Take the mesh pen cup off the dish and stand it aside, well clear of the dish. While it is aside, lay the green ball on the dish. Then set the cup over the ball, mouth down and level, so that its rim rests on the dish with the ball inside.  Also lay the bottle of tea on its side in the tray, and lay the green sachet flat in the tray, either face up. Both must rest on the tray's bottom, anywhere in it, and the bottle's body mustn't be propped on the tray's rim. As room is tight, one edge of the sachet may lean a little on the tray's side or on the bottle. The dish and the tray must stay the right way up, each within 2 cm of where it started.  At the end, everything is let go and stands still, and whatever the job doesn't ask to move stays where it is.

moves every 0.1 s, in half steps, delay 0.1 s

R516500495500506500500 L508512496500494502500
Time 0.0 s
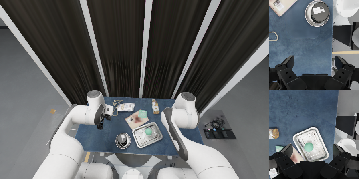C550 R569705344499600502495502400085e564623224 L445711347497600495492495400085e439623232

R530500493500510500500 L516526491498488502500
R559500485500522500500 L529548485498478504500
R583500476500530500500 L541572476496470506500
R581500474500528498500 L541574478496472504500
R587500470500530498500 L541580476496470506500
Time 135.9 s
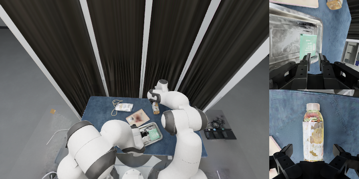C550 R560760421499600500600501507085e563638318 L530759344568565533559424529018e461618283

L500504504
L500504504
L500504504
L500504504
L500504504
L500504504
L500504504
L500504504
L502502504
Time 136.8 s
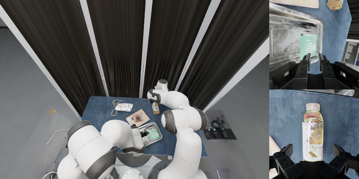C550 R561761422499600500600501508085e563639319 L530759344568566533559425529018e461618283

L502502504
L504500504
L504500502
hold
hold
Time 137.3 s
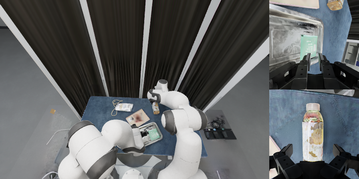C550 R561761422499600500600501508085e563639319 L530759344567566534559425529018e461619283

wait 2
R500512500 L484492507500496498500
R498524502 L469486515500490498500
R498540504 L445474529500484498500
R498556508 L426464535500480498500
R497566512 L417454534500478498500
R497566516 L413446530500476496500
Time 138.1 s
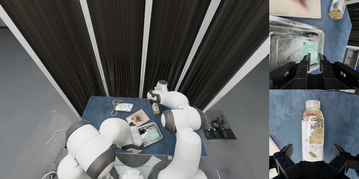C550 R561764420499600498600501508085e563640320 L524758350564567538557425534018e459618284

R497562520 L411442526500476496500
R497556520 L411442524500476496500
R497542522506500500500 L432454511500482494500
R497538522506500500500 L434454511502482494500
R497536522506500500500 L430456511500482494500
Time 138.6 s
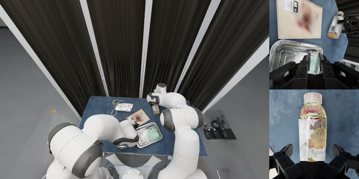C550 R561772419499600497600501508085e563644323 L509751359558567547552425541018e447616282

R497538522506500500500 L421456518500480496500
R497534522506500500500 L436462509500484496500
R497526524506502500500 L434460511500484496500
R497520524508502500500 L432460511500482496500e436498459
R497516524508502500500 L425456517500480496500e440500455
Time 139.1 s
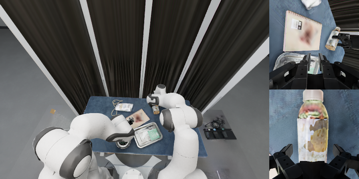C550 R561776419500600496600501508085e563645324 L497745366552567554547425547018e437615279

R497514524506502500500 L438464509500484496500
R497514522506502500500 L438462511500484496500
R497514518 L437460513500484496500
R499512514 L429456519500482496500
R500508508 L445462515500486496500
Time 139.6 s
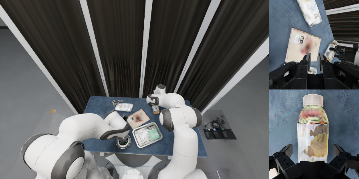C550 R560777421500600499600501508085e563646325 L484740371545566560541425552018e432615275

R500502504 L441460521500484496500e468502463
L437458523500482496500e474502463
R500494498 L427456527500478496500
R500496498 L445464519500484496500
R500496496500500500460 L443462521500484496500
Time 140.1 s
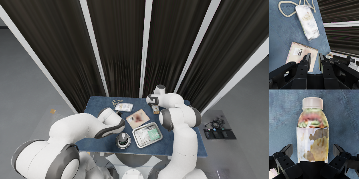C550 R560778423500600500600500507085e563648326 L471734378537566566534425556018e428615271

R500496496500500500460 L441462523498482496500
R500496496500500500460 L431460527498480496500
R500496496500500500460 L433460527498480496500
R500496496500500500460 L437462525500482496500e489502480
R502498494500500500460 L461474512500486496500e493502482
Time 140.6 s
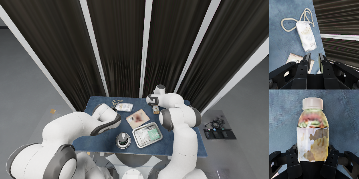C550 R560778423500600500600500507051e563648326 L459728384530566569528424559018e426616269

R502500494498500500460 L480484501498492496500
R500480492498500500460 L498492492
R500462492498500500460 L504494490
R491438476498502500490 L506494490
R480414461498506500490 L506494490
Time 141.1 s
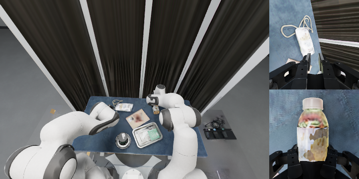C550 R560778423500600500600500507049e563647326 L455726386527565571525424560018e426616269

R480412457498506500490 L508494492
R475420441498520500490 L508494494
R473436431498534500490 L506496494
R464454414498544500490 L502500496
R456466404498548500490 L500502496
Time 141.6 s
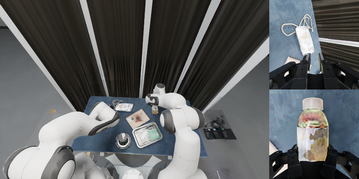C550 R556769418499600500600501496049e562640320 L456725385528566570524425561018e425616268

R464470422500538500490 L498504496
R464470422502538500490 L498506496
R464470420504542500490 L500504496e508498496
R473468435504536502490 L500504498e510498496
R469468427504538502490
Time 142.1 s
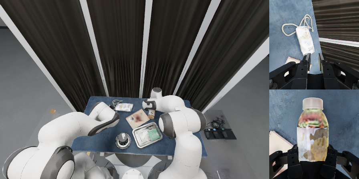C550 R548770404501600498596499471049e558634313 L456726385528566570524425561018e425616268

R462468424504544502490
R469468435504536504490
R465468428504538504490
R460468424506544504490
R469468437506538504490
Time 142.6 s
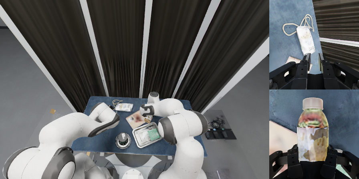C550 R542770392501600498587498450049e556630307 L455726384527566570524425562018e426616267

R465468430504540504490
R461468426504544504490
R469468439504536504490
R465470432504538504490
R461470428506544504490
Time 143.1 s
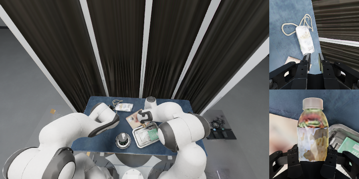C550 R535769380502600498573497432049e554626300 L456726385528565570523424561018e426616267

R469470439506538506490
R467470435506538504490
R469470437504538504490
R471470441504536504490
R472474447504534504490
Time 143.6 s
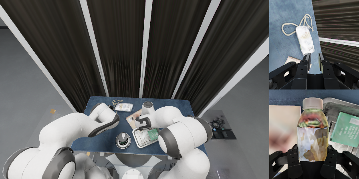C550 R528769368502600498555497417049e552623294 L456726385528565570524424561018e426616267

R476476457506532504490
R480478465506528504490
R489478476506520504490
R493484486504514504490
R496488494504508504490
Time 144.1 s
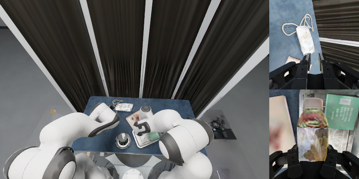C550 R524770360502600498541498409049e552621291 L456726385528566570524425561018e426616267

R496492498504506504490
R496496498504504504490
R494500498504502504490
R492502498
R492500500
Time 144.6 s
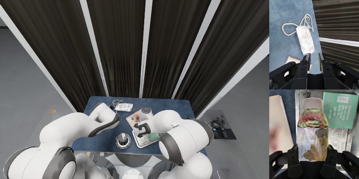C550 R524771359501600499539498408049e552621290 L456726385528566570524425561018e426616267

R490496504
R490494506
R492492508
R492490508
R492490508
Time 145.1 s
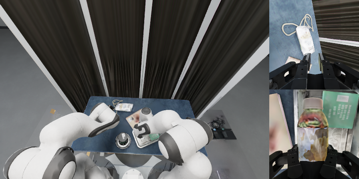C550 R524772358501600499540499408049e551621291 L456726385528566570524425561018e426616267

R492492506
R494492504
R498492502
R500494502
R502494502
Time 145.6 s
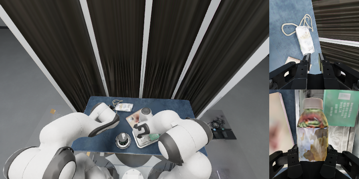C550 R523772359500600500538500408048e551621291 L456726385528565570524424561018e426616267

R502494502
R500494502
R500496500
hold
hold
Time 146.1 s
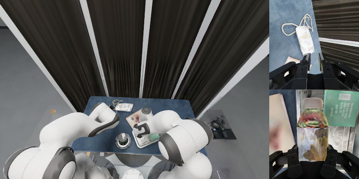C550 R523771359500600501538501407048e551621290 L456726385528565570524424561018e426616267

hold
hold
R502508492
R503514488
R503522488
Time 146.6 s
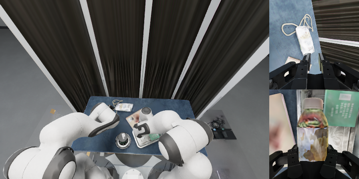C550 R523771359500600501539501408048e551621290 L456726385528565570524424561018e426616267

R502530492
R502534494
R500538498
R498534500
R498528500
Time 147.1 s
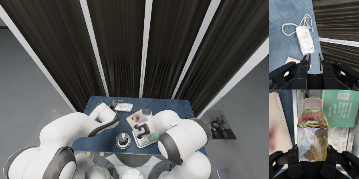C550 R524773358500600500539500408048e551622291 L456726385528566570524424561018e426616267

R496522502
R496518502
R496516502
R496516502
R496516502500500500536
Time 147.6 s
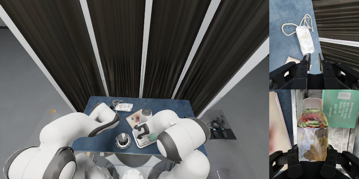C550 R524775358500600500539500408048e550622293 L456726385528566570524424561018e426616267

R496512500500500500536
R496508502500500500536
R498502504500502500528
R502502500498502500519
R504504498498502500510
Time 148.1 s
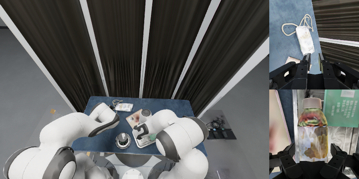C550 R523776359499600501539501408079e549623294 L456726385528566570524424561018e426616267

R504506496
R504506496
R504506496
R504504496
R502502496
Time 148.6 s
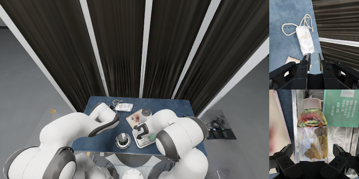C550 R523776358499600501538501408085e549623294 L456726385528566570524424561018e426616267

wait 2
R500482498
R500464500
R500426500
R502390498
R502362498
R506346496
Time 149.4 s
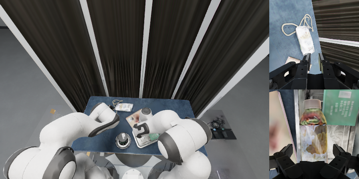C550 R522770359499600499538500408085e552621290 L456726385528566570524424561018e426616267

R512364493
R516388491
R518430489
R518462489502500494500
R518484491502502494500
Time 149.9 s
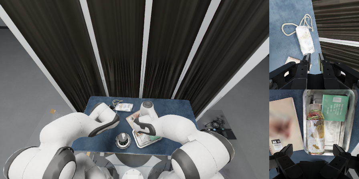C550 R521750359497600500539501408085e560616275 L456726385528566570524424561018e426616267

R518494491500502492500
R518496491500502494500
R518494491500502494500
R514494493
R510492494
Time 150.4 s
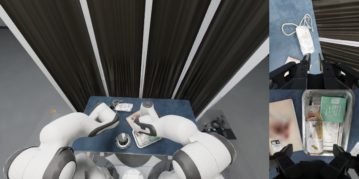C550 R522750359499600500539500408085e560616273 L456726385528566570524424561018e426616267

R506492496
R502494496
R500496498
hold
hold
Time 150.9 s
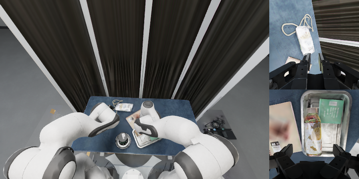C550 R524749358499600500538500408085e561615272 L456726385528566570524425561018e426616267

hold
hold
hold
hold
hold
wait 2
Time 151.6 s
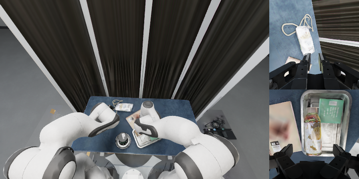C550 R523749358499600500538500408085e561615272 L456726385528566570524425561018e427616268

L507510512
L513520523498500502500
L524536545496502502500
L533550565494502502500
L533554569494502502500
L536562576492502504500
L536566580492502504500
